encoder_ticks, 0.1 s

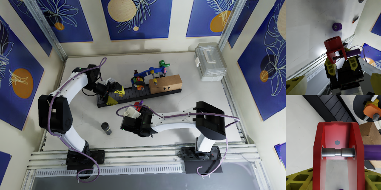R joints 77 95 60 -36 51 10, 206 -7 127, 80 1 -60, 51 -54 67, 40. L joints -10 97 74 -69 57 -18, 265 112 187, -17 -82 -55, 24 -57 78, 74. Camera -196 -23 941, 53 1 -85, -3 -100 -3
2929,3130,2731,1640,2634,2166,40,1930,3147,2892,1263,2693,1845,74

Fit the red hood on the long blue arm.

2942,3082,2692,1748,2715,2060,28,1906,3195,2916,1222,2795,1835,74
